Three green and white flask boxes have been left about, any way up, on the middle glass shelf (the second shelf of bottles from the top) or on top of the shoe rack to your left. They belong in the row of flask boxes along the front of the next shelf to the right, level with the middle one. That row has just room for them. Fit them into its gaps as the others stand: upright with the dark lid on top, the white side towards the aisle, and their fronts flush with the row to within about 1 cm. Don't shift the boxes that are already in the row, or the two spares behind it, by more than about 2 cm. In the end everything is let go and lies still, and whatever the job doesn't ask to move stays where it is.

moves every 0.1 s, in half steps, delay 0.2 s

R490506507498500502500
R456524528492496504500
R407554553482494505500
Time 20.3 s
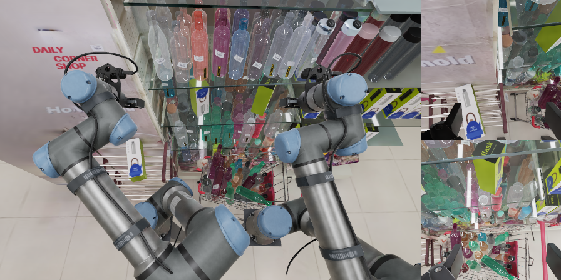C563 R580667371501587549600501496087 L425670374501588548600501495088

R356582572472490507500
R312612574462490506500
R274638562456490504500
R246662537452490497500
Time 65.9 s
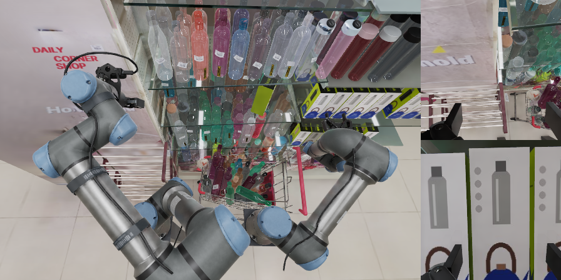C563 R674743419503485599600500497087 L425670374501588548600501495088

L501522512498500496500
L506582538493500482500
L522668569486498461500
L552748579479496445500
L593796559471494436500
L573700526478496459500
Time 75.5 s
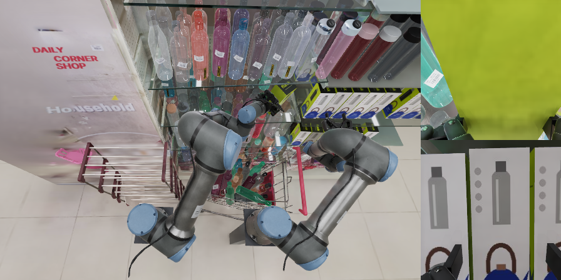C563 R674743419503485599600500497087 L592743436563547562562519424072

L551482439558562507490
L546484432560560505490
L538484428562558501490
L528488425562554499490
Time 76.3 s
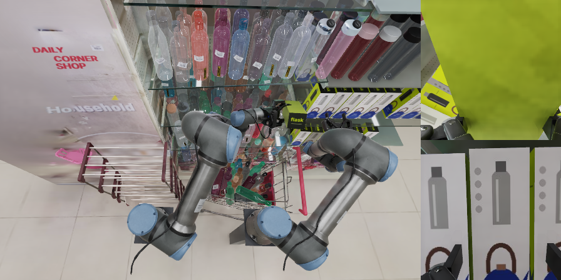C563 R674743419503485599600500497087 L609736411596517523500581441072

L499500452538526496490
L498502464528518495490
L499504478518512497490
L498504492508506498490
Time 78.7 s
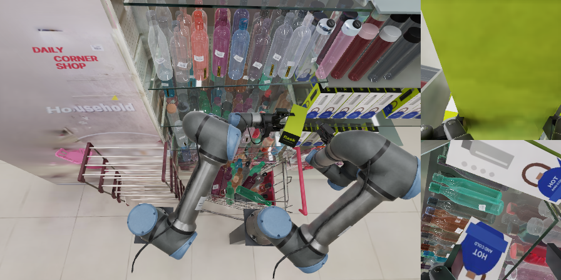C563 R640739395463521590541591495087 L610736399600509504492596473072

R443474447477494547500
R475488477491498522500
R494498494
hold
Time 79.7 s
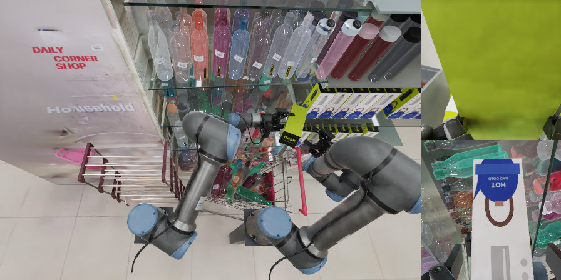C563 R621731379446519582492596473087 L610736399600509504492596473072

R493504520502494500500
R493504520502494500500
R493506520502494502500
R489506521
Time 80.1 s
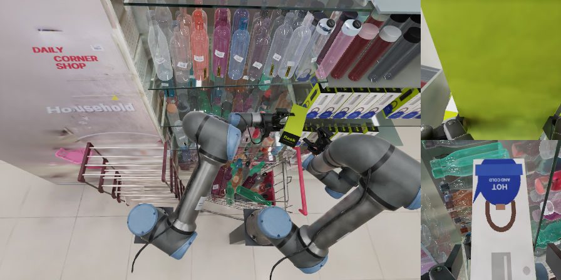C563 R620731382444518581493596473087 L610736399600509504492596473072

R485506521
R485504521
R487504519
R491504514
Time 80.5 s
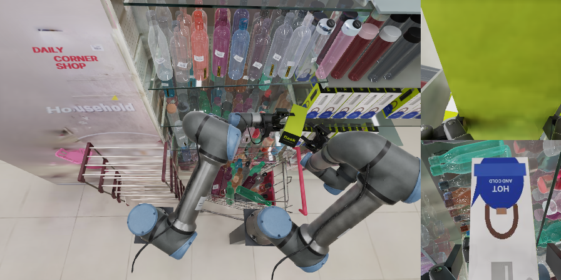C563 R618732386442517580493596474087 L610736399600509504492596473072

R491504512
R491504512
R489502513
R493502510
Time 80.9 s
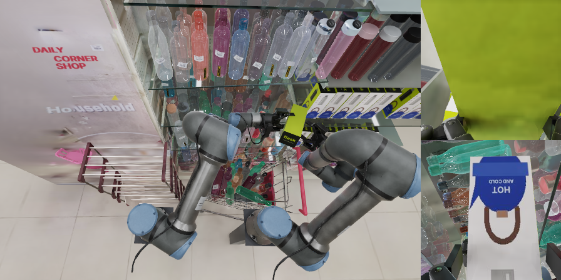C563 R616733388442517580493596474087 L610736399600509504492596473072

R494502508
R494502508
R491502510
R493502510
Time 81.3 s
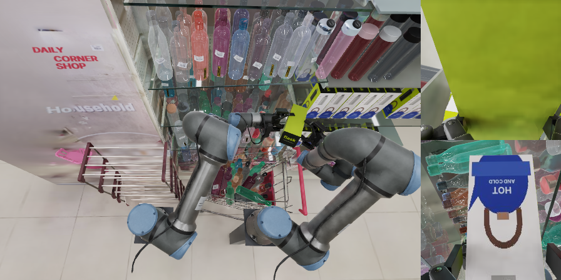C563 R615733390442517580493596474087 L610736399600509504492596473072

R496502508
R496502508
R496502508
R496502508
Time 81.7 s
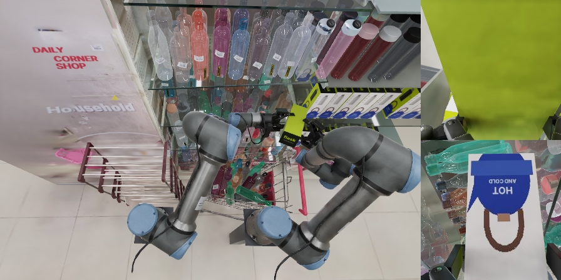C563 R614733391442517580493596474087 L610736399600509504492596473072

R496502506
R496502504
R496502504
R496502506
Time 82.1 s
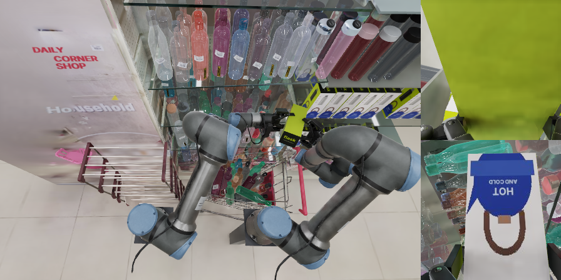C563 R613734393442517580493596474087 L610736399600509504492596473072

R496502506
R498502504
R498502504
R498500506
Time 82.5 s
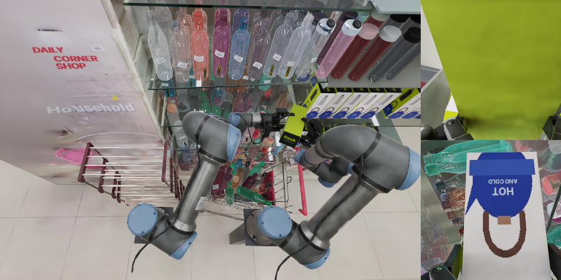C563 R613734393442517580493596474087 L610736399600509504492596473072

R496500506
R496500504
R496502504
R498502502500500500463
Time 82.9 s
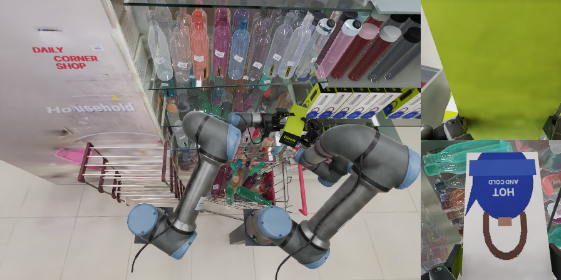C563 R612734394442517580493596474087 L610736399600509504492596473072

R498502502500500500463
R500500502500500500464
R498500502500500500477
R498500502500500500477
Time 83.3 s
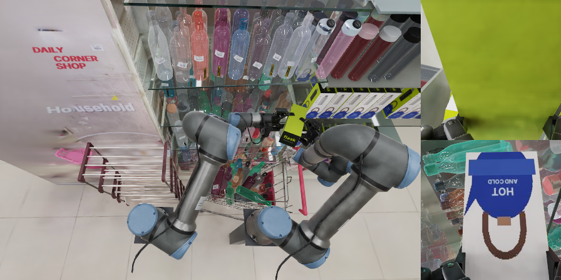C563 R612734394442517580493596474073 L609736399600509504493596473072

R498500502500500500477 L502500496
L502500496
L502500496
L502500496
L502500496
L502500496
L502500496
L502500496
L502500496
L502500496
L502500496498500500515
L500500496498500500515
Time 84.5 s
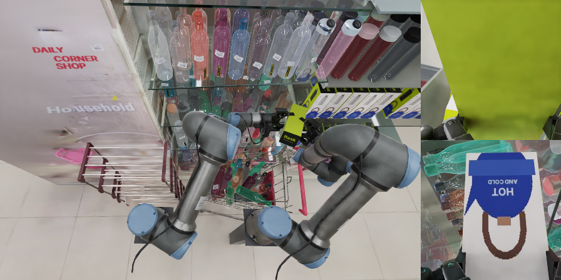C563 R612734395443517580493596474072 L609736400599509504493596473072

L500500496500500500515
L500500498500500500510
hold
hold
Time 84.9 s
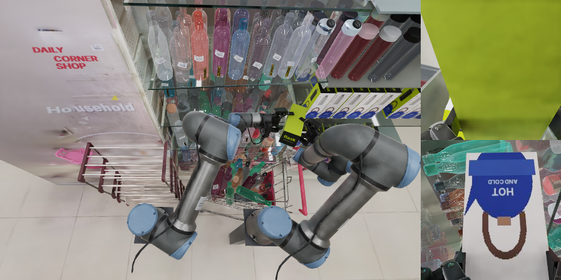C563 R612734395443517580493596474072 L609736399600509504493596473088

hold
L474496499
L420490490
L371484477
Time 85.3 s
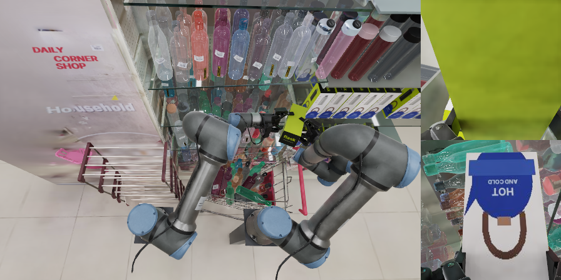C563 R612734395443517580493596474072 L609736399600509504493596472087

L381484476
L437490485
L484498497
hold
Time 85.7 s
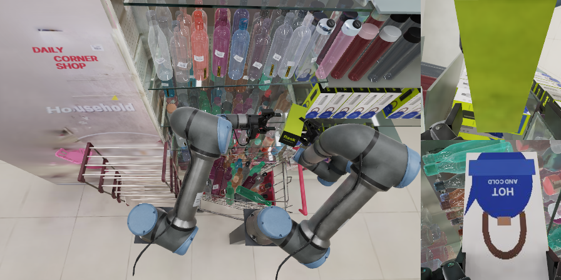C563 R612734395443517580493596474072 L591733395600509504493596472087

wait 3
R528500497498506504490
R599498489491522514490
R690496470485540527490
R755492443482556539490
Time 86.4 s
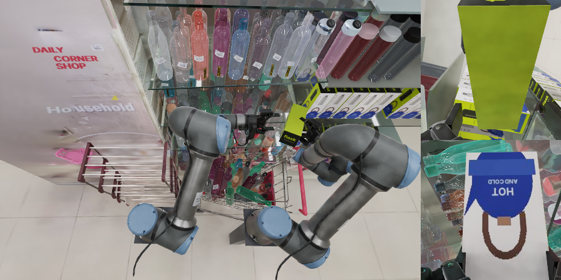C563 R615734394444517581491596473072 L590733395600509504493596473087

R771490414484560543490
R738490402488554539490
R662492421493536528490
R574496458497516514490
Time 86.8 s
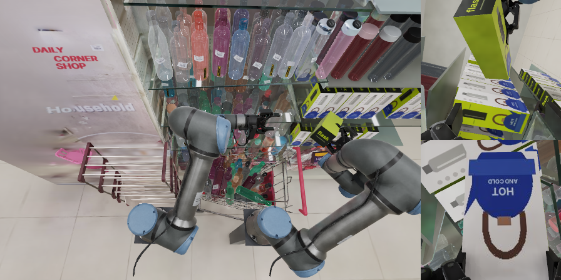C563 R652733386466516593464589471072 L590733395600509504493596472087

R519498489
hold
hold
hold
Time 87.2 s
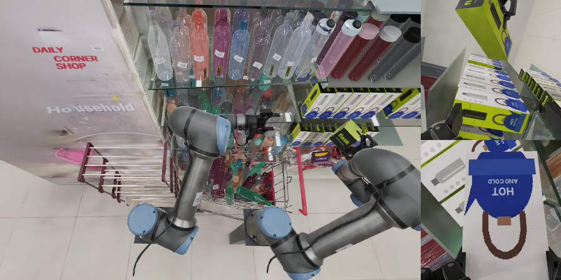C563 R673732376478516596449583475072 L590733395600509504493596472087

hold
R510502505498502502490
R537508516493506510490
R574514532489510519490
R612520548486514529490
R641522560482520537490
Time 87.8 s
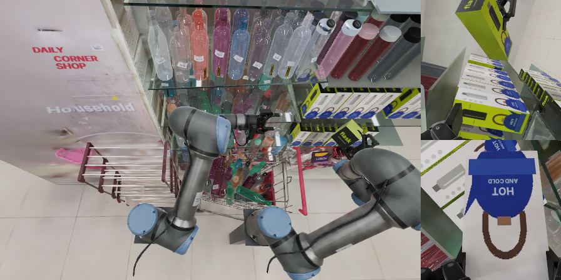C563 R677733378480517596446580474072 L590733395600509504493596472087

R663526567480524545490
R675524569477528549490
R679524566477530551490
R675520561475532553490
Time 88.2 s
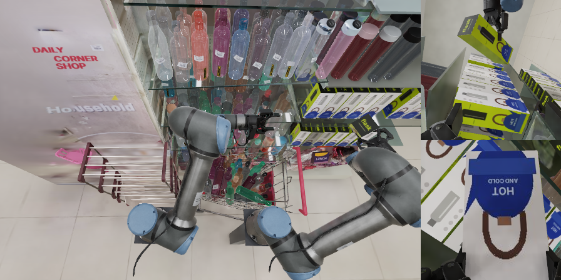C563 R702737389487524596425561474072 L590733395600509504493596472087

R665518553475532553490
R652514544477532549490
R632510533480530545490
R613508526482528539490
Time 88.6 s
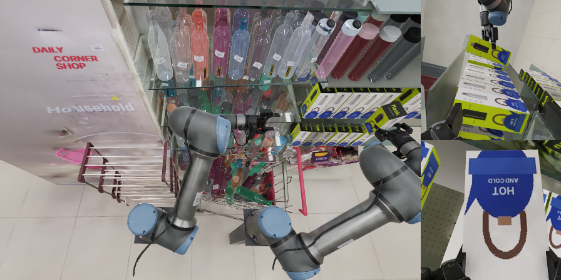C563 R734741400496536593406529484072 L590733395600509504493596472087

R589504519486524533490
R565502511489518523490
R538500504493512516490
R516500499498506506490
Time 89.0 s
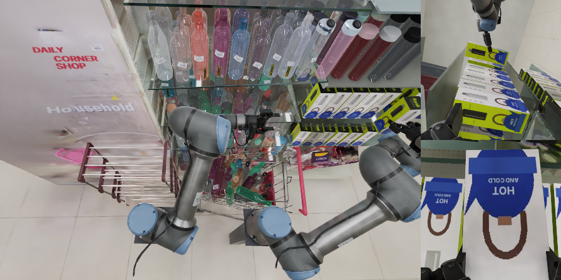C563 R753742405501546589400504499072 L590733395600509504493596472087

R504500498
hold
hold
hold
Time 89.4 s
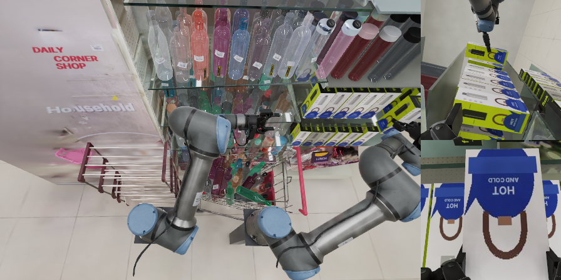C563 R757742405503548588400500503072 L590733395600509504493596472087

hold
R502502508
R505502516504500500490
R507500524
R505498526506498500490
R503500528
R502502530
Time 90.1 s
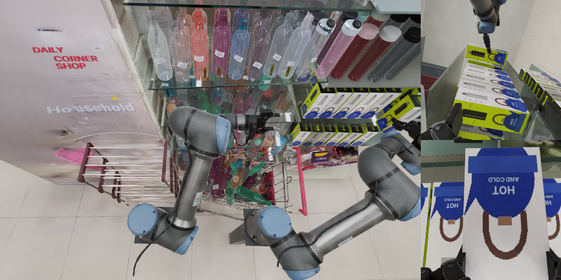C563 R758743408503546589400500503072 L590733395600509504493596472087

R500502532
R500502530
R500504530
R500504530
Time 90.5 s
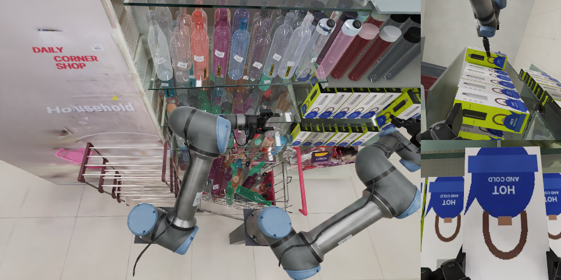C563 R758743413502545589400499502072 L590733395600509504493596472087

R500504532
R500502530
R500502530
R500502530
